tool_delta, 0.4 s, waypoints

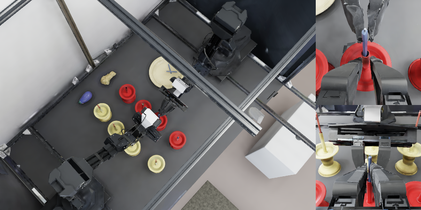R 6 1302 349, -67 17 -72, -74 -1 68, 3. L -7 1358 336, 55 64 54, 70 0 -71, 10. Camera 1462, 0 96 29, 100 0 0

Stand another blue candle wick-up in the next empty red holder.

R486500501500500500497 L500500500500500500490
